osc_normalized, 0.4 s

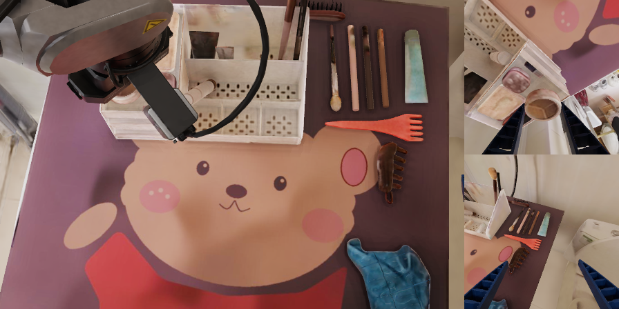R 339 -320 170, 78 20 -59, 27 -96 4, 101. L 465 132 143, 11 11 -99, -69 72 0, 48. Camera 159 -6 802, 30 0 -95, 0 -100 0

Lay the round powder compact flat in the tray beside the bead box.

[0.000, 0.000, 0.000, 0.000, 0.000, 0.000, -1.00, 0.000, 0.001, -0.109, 0.000, 0.000, 0.000, 0.17]
